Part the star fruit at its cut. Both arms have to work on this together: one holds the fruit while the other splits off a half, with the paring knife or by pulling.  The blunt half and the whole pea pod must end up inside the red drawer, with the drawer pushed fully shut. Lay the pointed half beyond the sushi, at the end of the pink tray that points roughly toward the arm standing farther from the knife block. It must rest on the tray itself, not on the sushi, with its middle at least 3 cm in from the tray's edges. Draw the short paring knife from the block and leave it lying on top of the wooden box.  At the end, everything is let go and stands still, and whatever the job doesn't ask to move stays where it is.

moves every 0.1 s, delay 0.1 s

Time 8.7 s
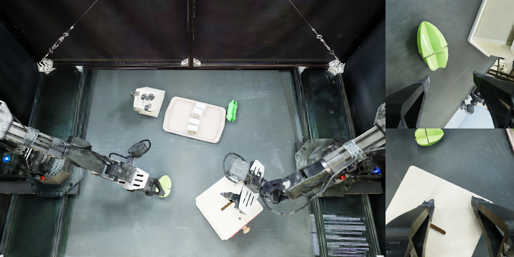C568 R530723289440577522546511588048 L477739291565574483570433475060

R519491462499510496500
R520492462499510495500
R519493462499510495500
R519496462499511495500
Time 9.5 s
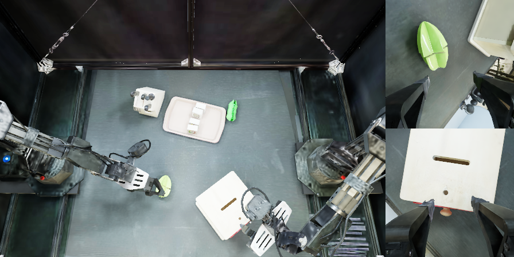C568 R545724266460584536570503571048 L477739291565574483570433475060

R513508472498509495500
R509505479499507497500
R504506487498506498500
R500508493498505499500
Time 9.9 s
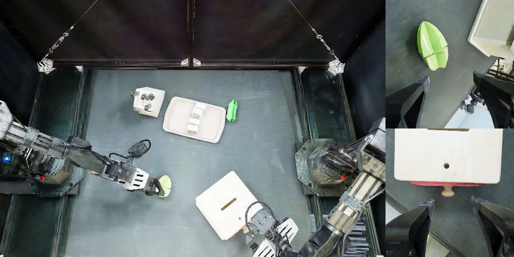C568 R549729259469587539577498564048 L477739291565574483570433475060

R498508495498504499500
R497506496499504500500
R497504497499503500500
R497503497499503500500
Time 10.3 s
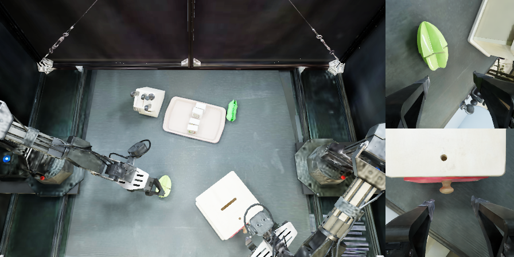C568 R550733259473587540579496561048 L477739291565574483570433475060

R496503497498503500500
R496503497498503500500
R496501497498503501500
R496498497
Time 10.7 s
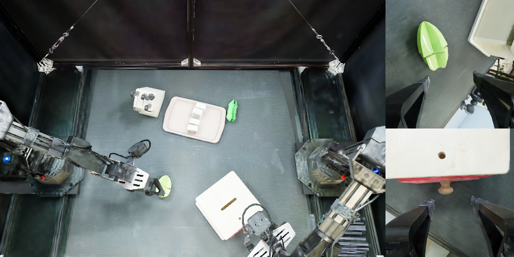C568 R550736259476588541581495558048 L477739291565574483570433475060

R496495496
R496494497
R496494497
R497495497
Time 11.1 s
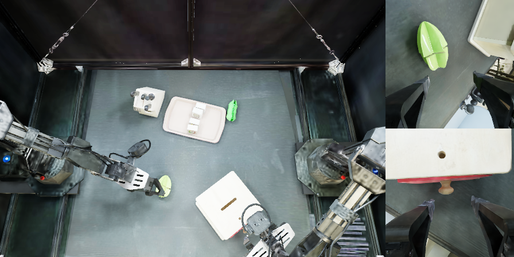C568 R550736259476588541582495558048 L477739291565574483570433475060

R497496498
R498496499
R499497500
R499498500
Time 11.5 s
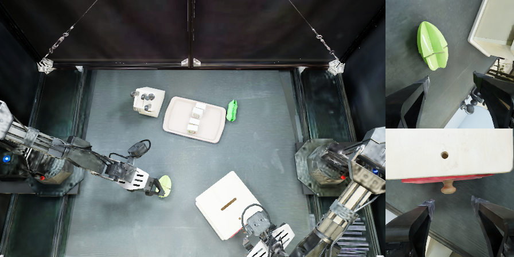C568 R549735258475588540582497557048 L477739291565574483570433475060

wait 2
R497506502
R495512504
R495516505
R499515506
R501515506
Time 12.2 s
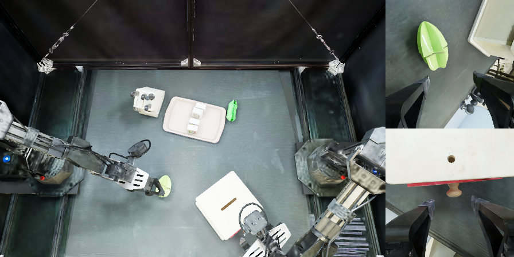C568 R546737258474589538582499557048 L477739291565574483570433475060

R501515506
R501516507
R501515507
R502515507502499498500
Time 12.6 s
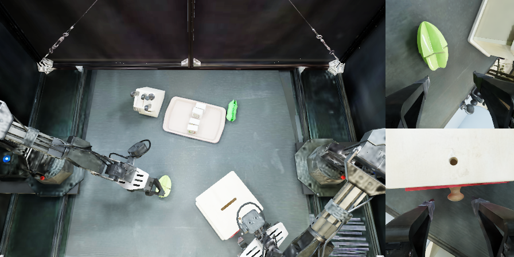C568 R545740259474589538582500557048 L477739291565574483570433475060

R501515506502499498500
R502513506502500498500
R503511506502500498500
R503509505
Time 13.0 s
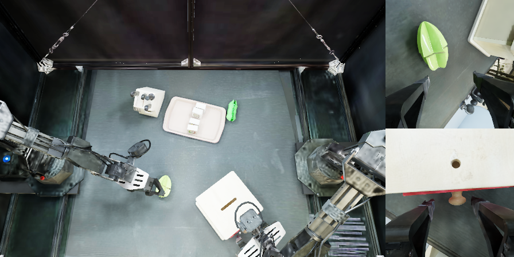C568 R545742260474589538582499557048 L477739291565574483570433475060

R504508505
R504508504502500498460
R504508505503500498460
R504507504502500498467
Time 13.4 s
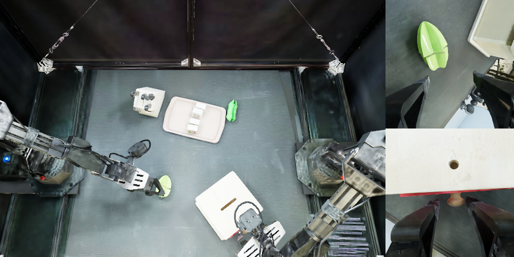C568 R545742260474589539582499557024 L477739291565574483570433475060

R503506503502499499477
R503506503502499499477
R503505502501500499476
R503505501
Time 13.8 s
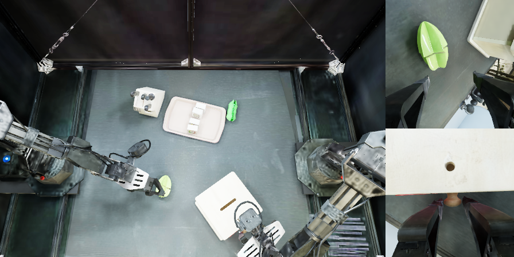C568 R545742261474588539582499557025 L477739291565574483570433475060

R504505501
R504505501
R504505501
R504505501
R504505501
R504505501
R504505501
R504505501
R504505501
R504505501
R504505501
R504505501
R512505489
R521505476
R524505473
R527505469
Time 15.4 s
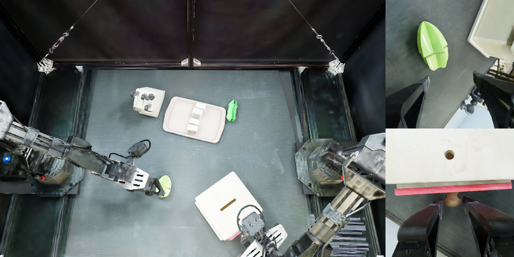C568 R548742256473587540582499557025 L477739291565574483570433475060

R526505471
R525505471
R519504480
R517504484
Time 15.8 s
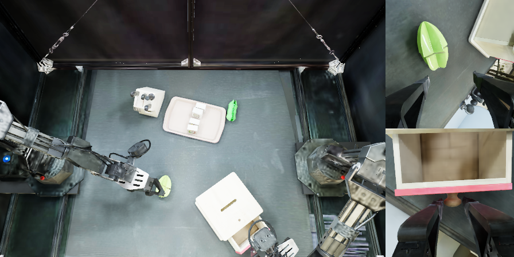C568 R554743248473587540582499558025 L477739291565574483570433475060

R516503485
R516502484
R515502485
R513501488
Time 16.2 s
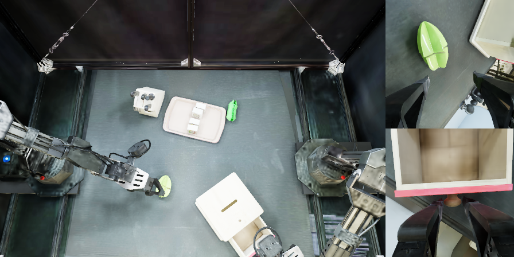C568 R557743244473587540582498558025 L477739291565574483570433475060

R512501489
R512501490
R512500490
R512500490
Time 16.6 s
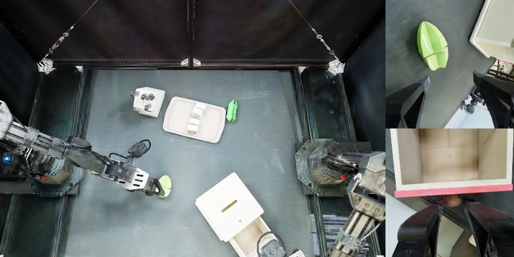C568 R558744241473587541582498558025 L477739291565574483570433475060

R510500492
R508500494
R506500496
R506499496
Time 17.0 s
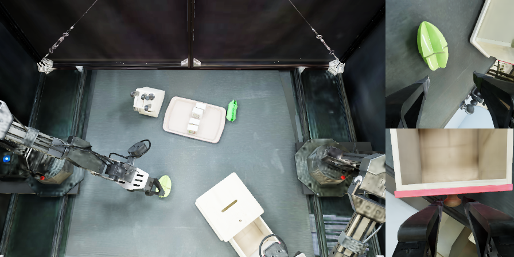C568 R559744240473587541582498558025 L477739291565574483570433475060

R506499496
R505499497
R502500499
hold
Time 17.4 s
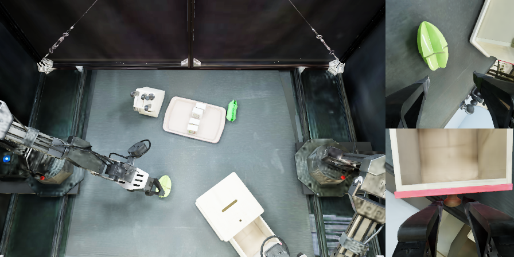C568 R561744239474588540582497558025 L477739291565574483570433475060

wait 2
R500500500500500500520
R500499500500500500520
R499499500500500500517
R498499499
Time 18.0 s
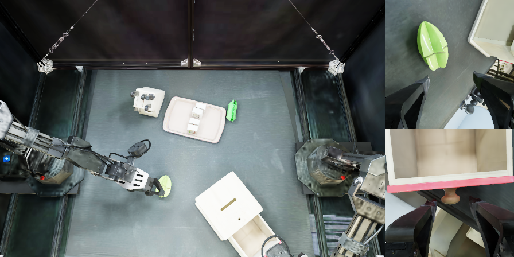C568 R562744239476588541582496557043 L477739291565574483570433475060

R498499499
R498499499
R498499499
R498499499
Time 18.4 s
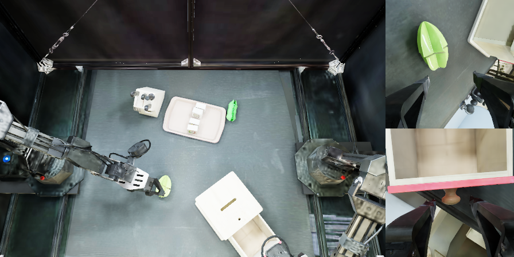C568 R561744239475588541582496557043 L477739291565574483570433475060

hold
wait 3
R507486491500501500505
R514473482500502500505
R514459497501506500500
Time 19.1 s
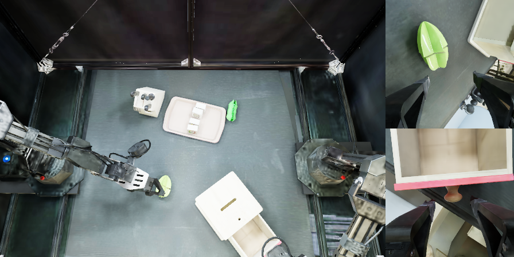C568 R562740237475588541583497556048 L477739291565574483570433475060

R510451516502509500500
R500452537502512501500
R494457549501513501500
R493471552501512501500
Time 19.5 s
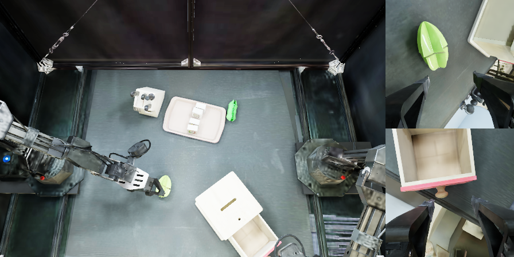C568 R564725244479587546588496547048 L477739291565574483570433475060

R494482550502510501500
R495489547502508500500
R498493532502505500500
R497496532502505500500
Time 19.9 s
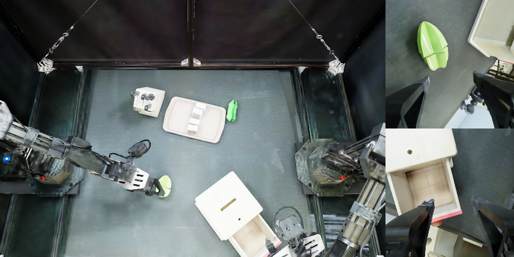C568 R562719259483586548593497538048 L477739291565574483570433475060

R497498538502505499500
R494498545502506499500
R496499533502505500500
R497501532502505500500
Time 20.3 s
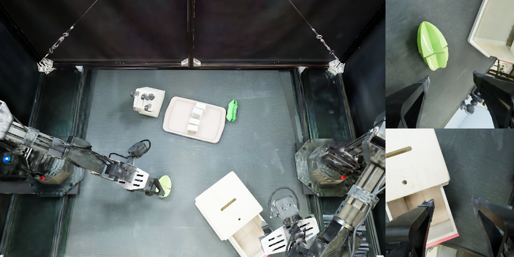C568 R560718270486585550595497532048 L477739291565574483570433475060

R497503536502504499500
R494504545502506499500
R496503533502505500500
R497505532502504500500
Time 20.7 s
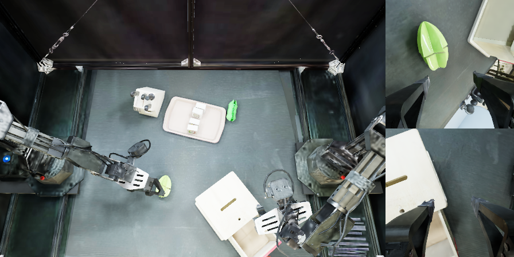C568 R558718281489585552597497526048 L477739291565574483570433475060

R497507536502504499500
R495507544502506499500
R497506532502505499500
R498507531502505499500
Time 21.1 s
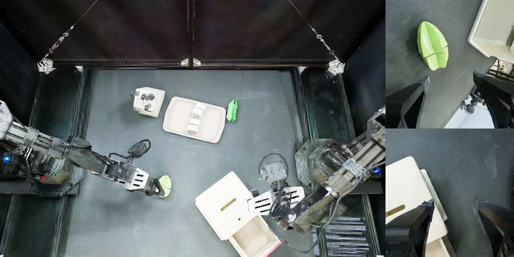C568 R556720292492584553598497520048 L477739291565574483570433475060

R498508535502504499500
R496509544502506499500
R498507532502505499500
R498508531502504499500
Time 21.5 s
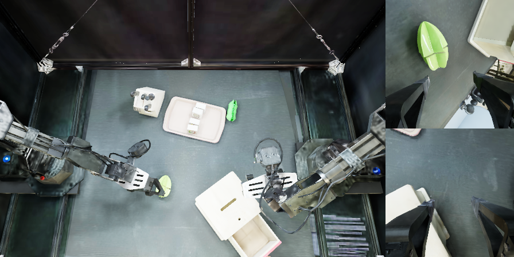C568 R554722303495584554599497514048 L477739291565574483570433475060

R498509534502504499500
R496510542502506499500
R499508531502505499500
R499508531502504498500
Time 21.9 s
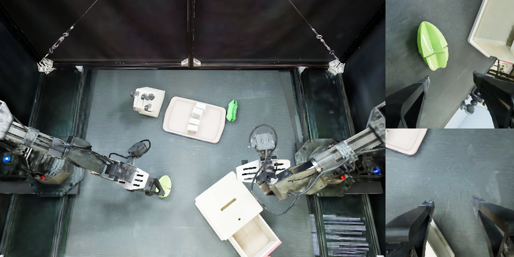C568 R552724314498583556600497509048 L477739291565574483570433475060

R498510534502504498500
R498512543502506498500
R500511530502505498500
R500511529502504498500
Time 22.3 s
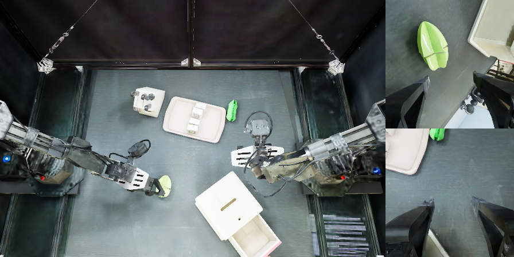C568 R550725324500583556600498504048 L477739291565574483570433475060

R499512533502504497500
R498513542502506497500
R501511531502505498500
R499510529501504498500
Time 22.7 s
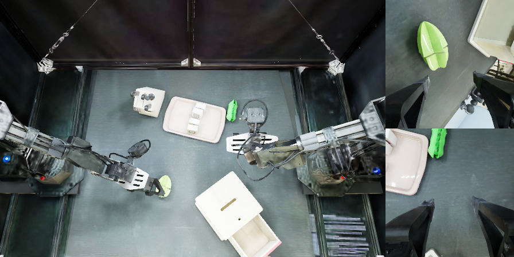C568 R548728336504582558600498497048 L477739291565574483570433475060

R497511533501505498500
R496512541502507499500
R497508529501505499500
R497508528501504499500
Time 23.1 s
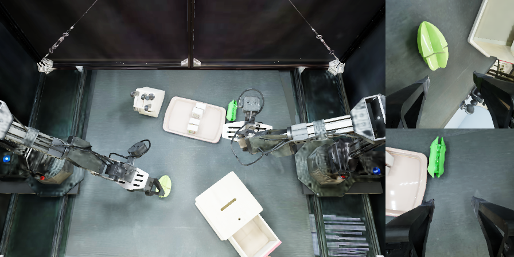C568 R547731347508581558600497491048 L477739291565574483570433475060

R495510532501505499500
R495511537502506499500
R497508529501505499500
R498510522501504500500
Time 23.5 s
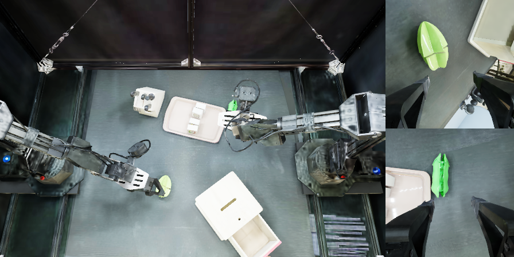C568 R546734357512580559599497485048 L477739291565574483570433475060

R498513517501504500500
R499513516501504500500
R500511514501504499500
R500509512500503500500
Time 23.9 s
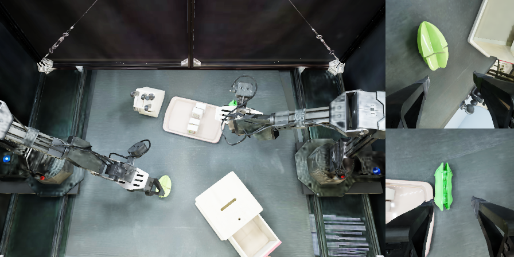C568 R545738362514580559598497481048 L476739291565574483570433475060

R501508510
R501507509500503500500
R501507509501503500500
R501507509501503500500
